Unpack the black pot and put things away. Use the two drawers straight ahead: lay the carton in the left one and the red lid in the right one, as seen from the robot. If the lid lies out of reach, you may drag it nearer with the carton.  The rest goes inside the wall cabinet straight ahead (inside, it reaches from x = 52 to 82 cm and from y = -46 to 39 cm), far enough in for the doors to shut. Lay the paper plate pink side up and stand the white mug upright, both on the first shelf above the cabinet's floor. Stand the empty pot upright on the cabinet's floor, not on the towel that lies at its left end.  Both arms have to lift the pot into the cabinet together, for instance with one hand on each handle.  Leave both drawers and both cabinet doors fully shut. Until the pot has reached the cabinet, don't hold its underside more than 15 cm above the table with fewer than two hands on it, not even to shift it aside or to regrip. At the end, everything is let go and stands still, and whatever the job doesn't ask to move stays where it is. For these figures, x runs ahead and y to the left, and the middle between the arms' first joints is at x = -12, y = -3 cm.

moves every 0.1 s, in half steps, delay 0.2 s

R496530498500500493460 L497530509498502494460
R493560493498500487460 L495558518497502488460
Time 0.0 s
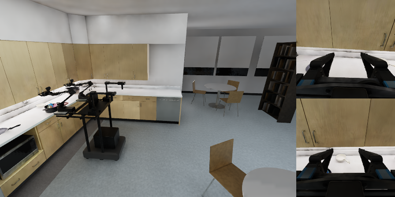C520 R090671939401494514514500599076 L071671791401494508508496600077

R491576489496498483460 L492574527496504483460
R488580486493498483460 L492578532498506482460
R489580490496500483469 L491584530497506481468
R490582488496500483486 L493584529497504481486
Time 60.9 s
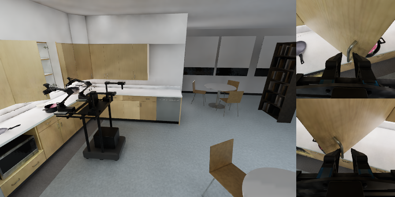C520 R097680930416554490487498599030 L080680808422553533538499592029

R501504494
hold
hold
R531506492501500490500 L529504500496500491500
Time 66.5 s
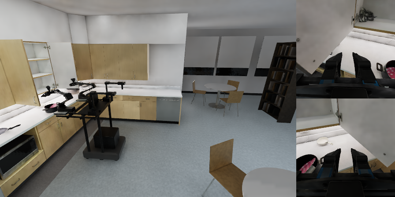C520 R108680952415529544546500589030 L084679779407529479477498597029

R501510502 L502510499
R501510502 L502510499
R501508502 L501508502
R501506502
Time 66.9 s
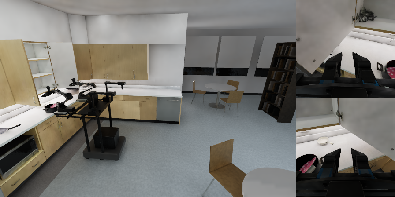C520 R108680952415529544546500589030 L084680779407529478477498597029

hold
hold
hold
hold
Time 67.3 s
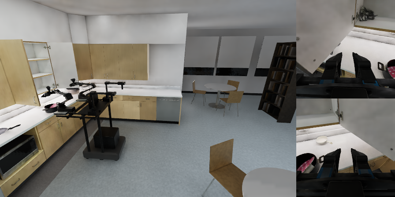C520 R108681952415529544546498589030 L084680779407529478477500597029

R483520485488500496500
R467542469477498491500
R463550462477496487500
R461552463476496485500
R459554460473496484500
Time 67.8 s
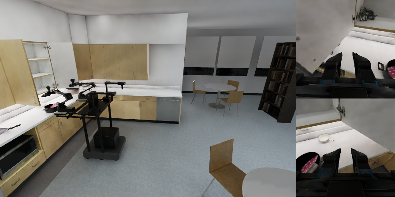C520 R105686949416536541545504589030 L084680779407529478477499597029

R460544461472496487500
R458540461471498488500
R455540460469498489500
R457536464470498491500
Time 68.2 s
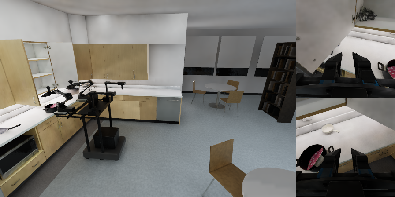C520 R099697942420550532544513589030 L084680779407529478477499597029

R457536464470498491500
R453538461470498491500
R454534463473498492500
R453534461473498492500
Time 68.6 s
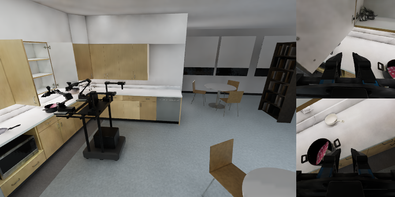C520 R093707935425563521544525586030 L084680779407529478477499597029

R451536463470498491500
R454530466473498492500
R452530467471500493500
R450534461468498492500
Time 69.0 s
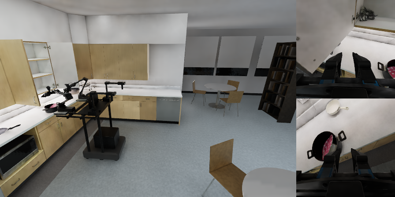C520 R087717927431572508545534582030 L084680779407529478477499597029

R451532463470500494500
R451526470471504495500
R454522470472504494500
R454520473473504496500
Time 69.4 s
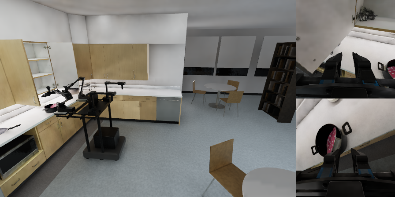C520 R081726920438578494546543578030 L084680779407529478477499597029

R451522470472504494500
R449526469470504494500
R445530464468502492500
R445530464468504492500
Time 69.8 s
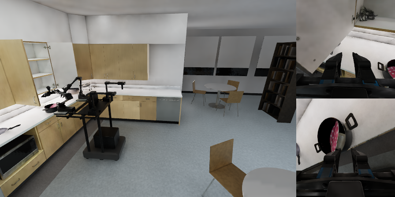C520 R075734914444581481549550572030 L084680779407529478477499597029

R450526468470504494500
R464506481480502499500
R465500487484502501500
R466500489486502500500
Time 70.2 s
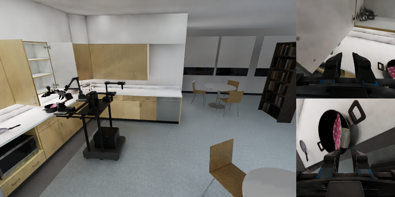C520 R069742907451581468553557563030 L084680779407529478477499597029

R468500488486500500500
R469496489489500502500
R471492493491500504500
R472492494493500504500
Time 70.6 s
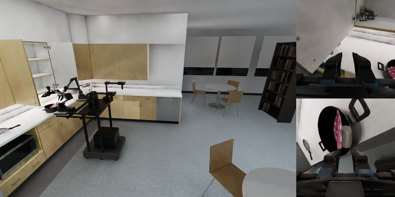C520 R066746904455580461556559558030 L084680779407529478477499597029

R473488496493500504500
R475488495492500505500
R475486495492500505500
R476484499494500506500
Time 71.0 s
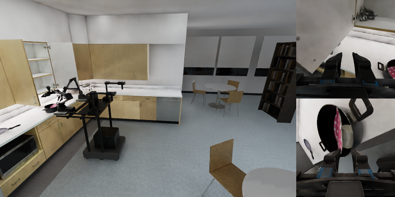C520 R064749902457580458557560555030 L084680779407529478477499597029

R479480504497500507500
R480476506498500508500
R483476507498502508500
R483476504500502507500
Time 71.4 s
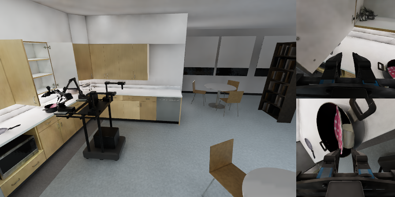C520 R063750901458579455558561554030 L084680779407529478477499597029

R484476505500500507500
R485476503500500507500
R488480503499502506500
R492484503
